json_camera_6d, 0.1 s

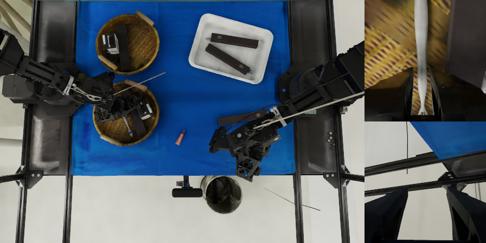R 251 125 796, 54 36 77, 42 -90 12, 38. L -226 -30 947, 0 12 99, 92 -40 5, 15. Camera 958, 1 -12 -99
{"right": {"position": [0.251, 0.125, 0.796], "rotation": [-0.731, -0.257, 0.632, 0.421, -0.899, 0.122], "gripper": 0.038}, "left": {"position": [-0.226, -0.030, 0.947], "rotation": [-0.402, -0.909, 0.108, 0.915, -0.399, 0.050], "gripper": 0.015}}

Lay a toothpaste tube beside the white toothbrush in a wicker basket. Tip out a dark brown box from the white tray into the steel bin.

{"right": {"position": [0.251, 0.091, 0.807], "rotation": [-0.769, -0.266, 0.581, 0.400, -0.909, 0.113], "gripper": 0.039}, "left": {"position": [-0.227, -0.031, 0.940], "rotation": [-0.404, -0.908, 0.108, 0.915, -0.401, 0.052], "gripper": 0.014}}
